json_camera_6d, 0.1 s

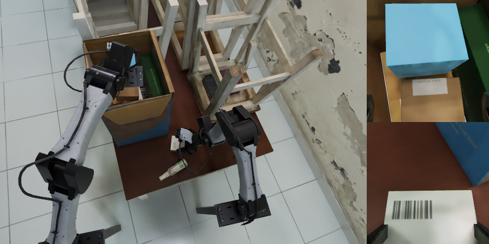R -22 106 1079, -80 21 56, 7 -90 43, 69. L -217 -169 787, -15 -28 95, 99 -4 14, 97. Camera 1082, 11 -37 -92
{"right": {"position": [-0.022, 0.106, 1.079], "rotation": [-0.592, -0.386, -0.708, 0.068, -0.899, 0.433], "gripper": 0.069}, "left": {"position": [-0.217, -0.169, 0.787], "rotation": [0.005, -0.960, -0.279, 0.989, -0.036, 0.141], "gripper": 0.097}}

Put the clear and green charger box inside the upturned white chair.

{"right": {"position": [-0.021, 0.095, 1.067], "rotation": [-0.591, -0.368, -0.718, 0.078, -0.912, 0.403], "gripper": 0.064}, "left": {"position": [-0.216, -0.169, 0.791], "rotation": [0.005, -0.962, -0.274, 0.990, -0.035, 0.139], "gripper": 0.098}}
